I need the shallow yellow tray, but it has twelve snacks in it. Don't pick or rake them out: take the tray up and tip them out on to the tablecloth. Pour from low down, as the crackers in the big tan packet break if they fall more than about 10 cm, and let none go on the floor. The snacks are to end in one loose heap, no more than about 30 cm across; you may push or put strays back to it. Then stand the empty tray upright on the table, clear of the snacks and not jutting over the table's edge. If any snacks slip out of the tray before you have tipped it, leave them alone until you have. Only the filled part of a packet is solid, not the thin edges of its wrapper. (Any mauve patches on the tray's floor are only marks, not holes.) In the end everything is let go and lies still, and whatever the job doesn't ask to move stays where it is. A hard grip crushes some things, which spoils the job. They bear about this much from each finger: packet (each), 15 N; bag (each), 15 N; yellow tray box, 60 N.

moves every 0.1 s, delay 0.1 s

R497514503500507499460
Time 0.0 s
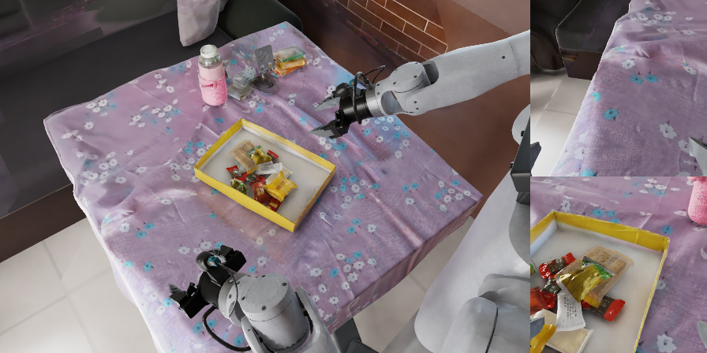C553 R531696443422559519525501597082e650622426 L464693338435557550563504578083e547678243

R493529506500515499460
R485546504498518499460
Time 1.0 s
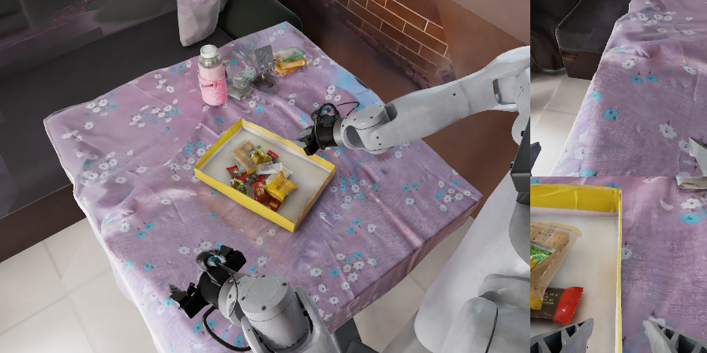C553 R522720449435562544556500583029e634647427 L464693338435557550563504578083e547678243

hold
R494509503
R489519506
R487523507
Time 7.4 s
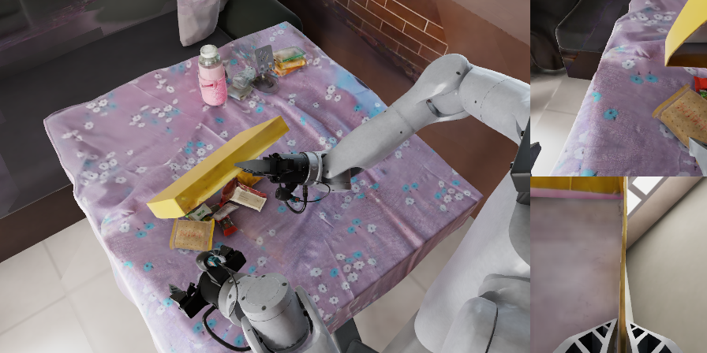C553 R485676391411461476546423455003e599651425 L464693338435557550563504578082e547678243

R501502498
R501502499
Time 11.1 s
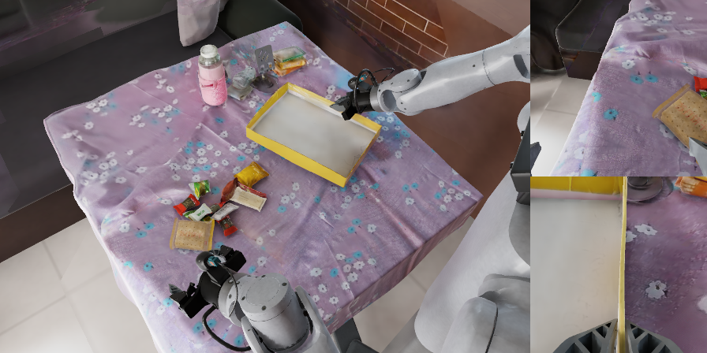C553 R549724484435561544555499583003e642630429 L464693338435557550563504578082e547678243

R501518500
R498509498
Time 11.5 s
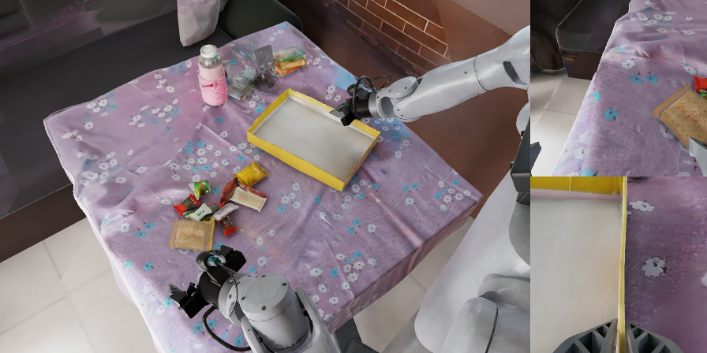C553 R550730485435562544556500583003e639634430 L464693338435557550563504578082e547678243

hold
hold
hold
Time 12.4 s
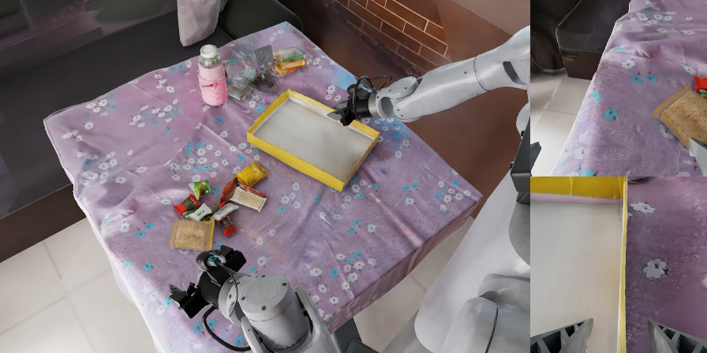C553 R550730485435562544556500583029e639634430 L464693338435557550563504578082e547678243

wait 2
R500483500
R500466500
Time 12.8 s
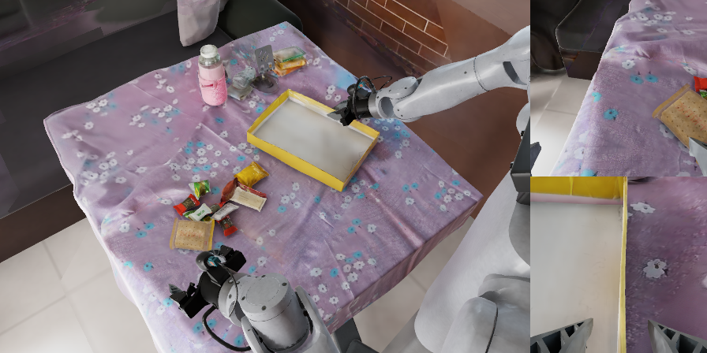C553 R550729484435563543556500583029e640632429 L464693338435557550563504578082e547678243

R486462489496500494500
R473468474491500487500
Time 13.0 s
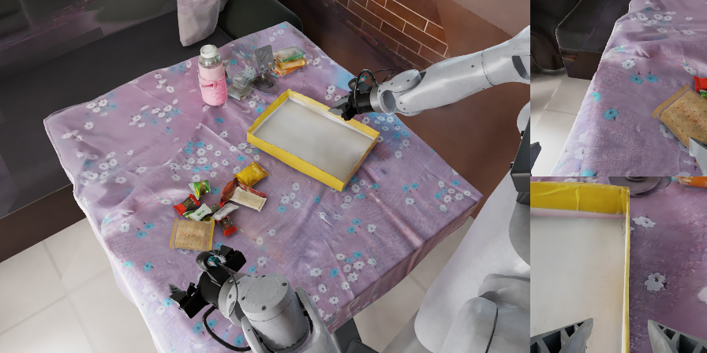C553 R550723483440568542557499582029e642629429 L464693338435557550563504578082e547678243

R456472462492499490500
R451480458494498493500
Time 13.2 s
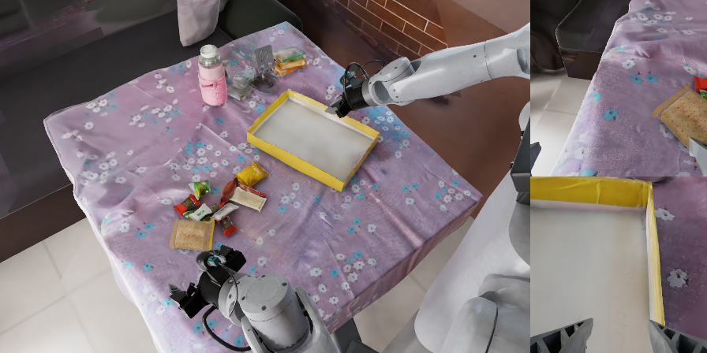C553 R543717476447575538558499582029e640628430 L464693338435557550563504578082e547678243

R449490451494497493471
R449491452495498494471
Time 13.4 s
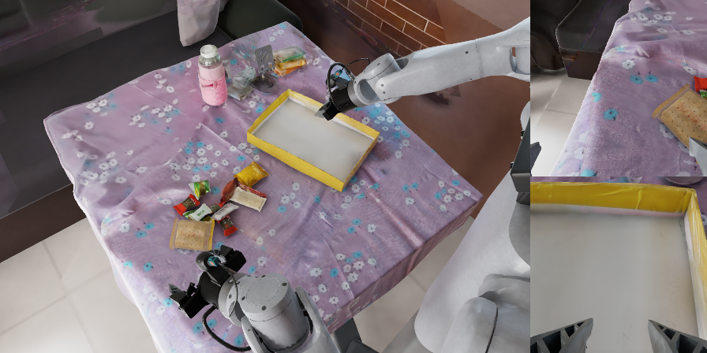C553 R534716466452581534557499582015e635630431 L464693338435557550563504578082e547678243

R449494451494498494485
R449496451494498493500
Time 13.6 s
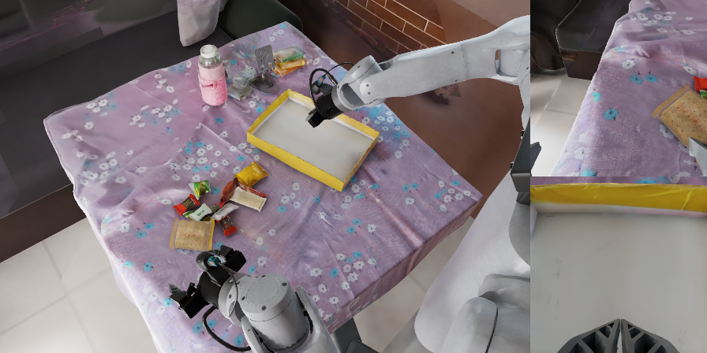C553 R525715457456585531557499582000e627634432 L464693338435557550563504578082e547678243

R451499454494498493500
R454501456494498493500
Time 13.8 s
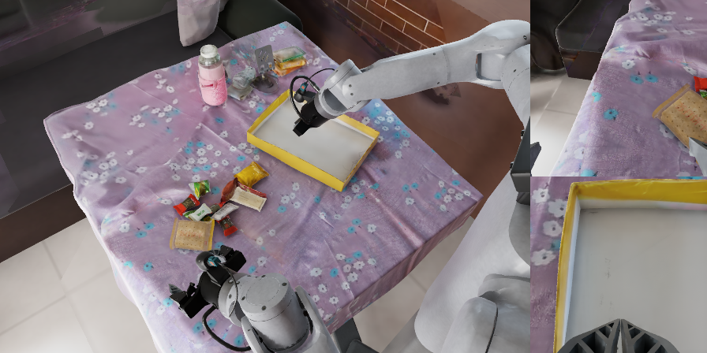C553 R517715448462588527557500582000e617637432 L464693338435557550563504578082e547678243

R464512466494498492500
R471521473493498492500
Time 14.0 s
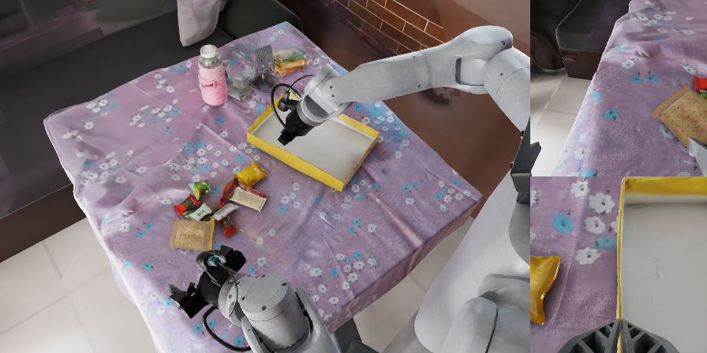C553 R511717442466591523556500583000e610639431 L464693338435557550563504578082e547678243

R484528485496499495500
R491530492
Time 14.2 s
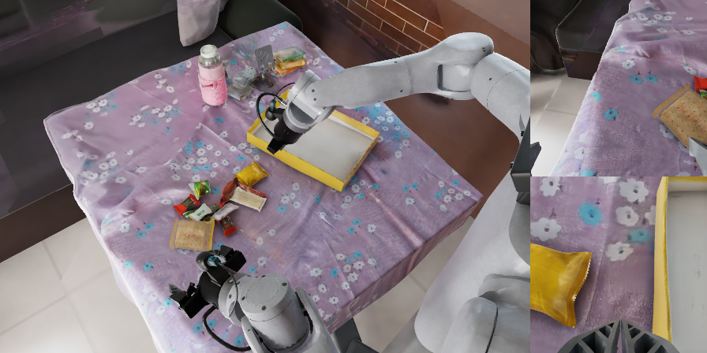C553 R505722437470594519555501583000e601642429 L464693338435557550563504578082e547678243

R498530496
R499526496
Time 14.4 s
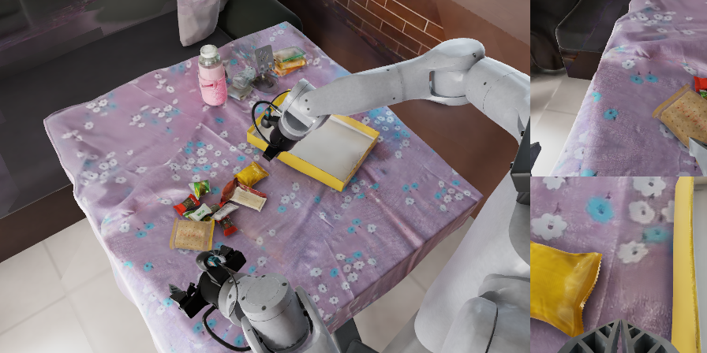C553 R505729436470594519555501583000e599644428 L464693338435557550563504578082e547678243

R498518497
R499514498
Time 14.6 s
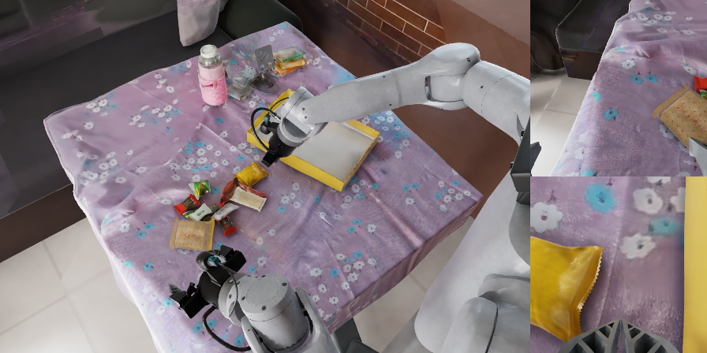C553 R504732436471594519555501583000e598646427 L464693338435557550563504578082e547678243

R495507496
R492503492
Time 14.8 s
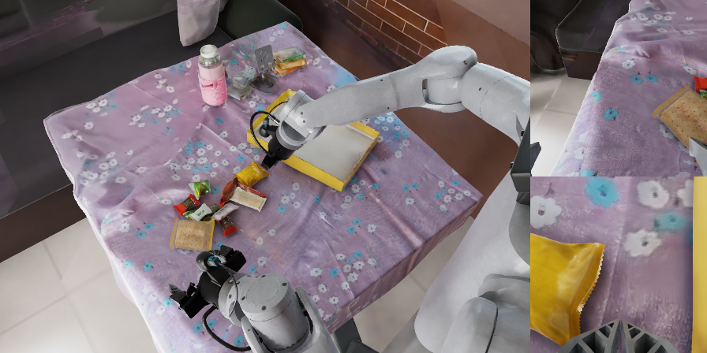C553 R504734436471594519555501583000e597647426 L464693338435557550563504578082e547678243

R487501489
R484500488
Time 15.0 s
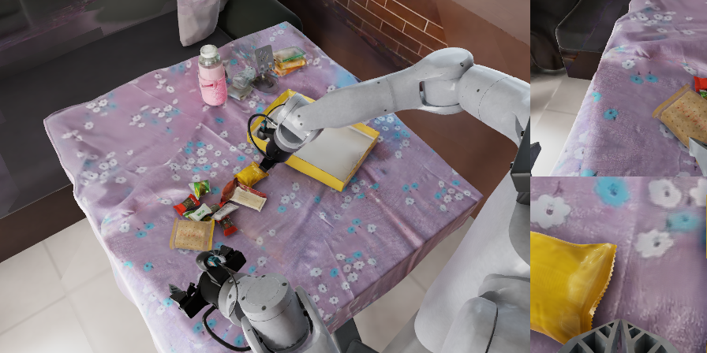C553 R502735433471594519555500583000e594648425 L464693338435557550563504578082e547678243

R482498488
R482498488
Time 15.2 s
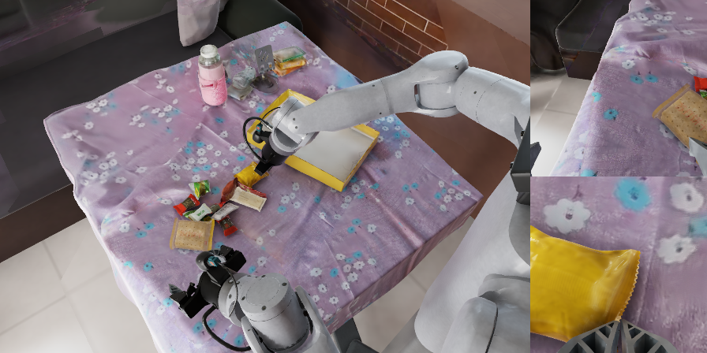C553 R499735432471594519555500583000e592648424 L464693338435557550563504578082e547678243

R482498488
R482499488
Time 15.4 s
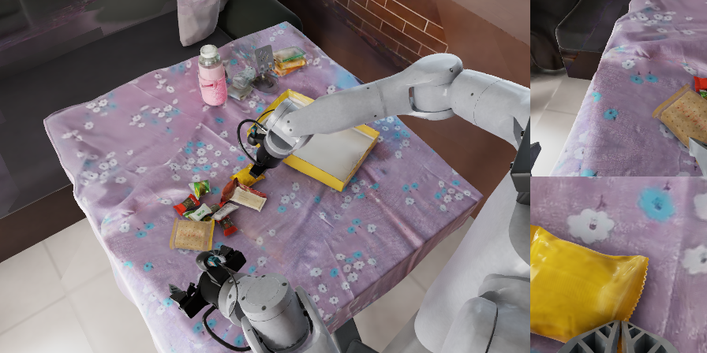C553 R495735429471594519555500583000e588649422 L464693338435557550563504578082e547678243

R482498488
R482498487
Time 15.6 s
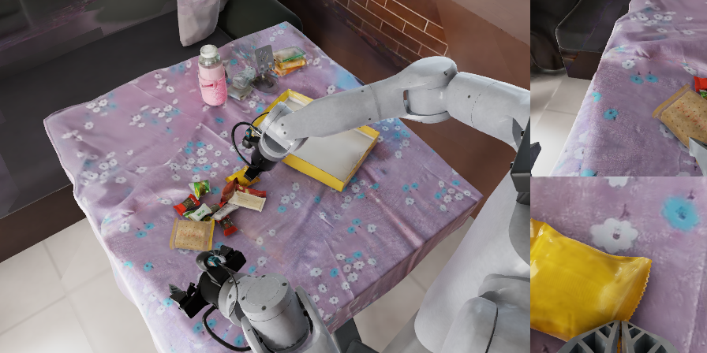C553 R493735427471594519555500583000e586649420 L464693338435557550563504578082e547678243

R484498488
R486499490
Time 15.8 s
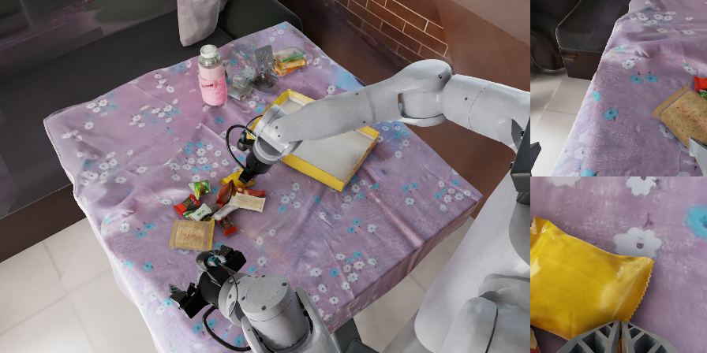C553 R490735425471594519555500583000e583650419 L464693338435557550563504578082e547678243

R497487497
R507475503
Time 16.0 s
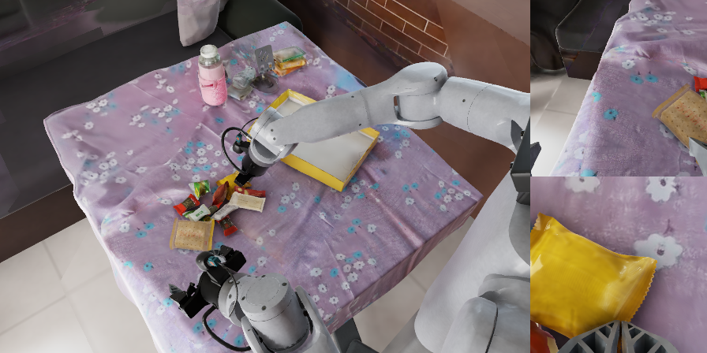C553 R488733422472594518555500584000e582649418 L464693338435557550563504578082e547678243

R517461505
R524454503
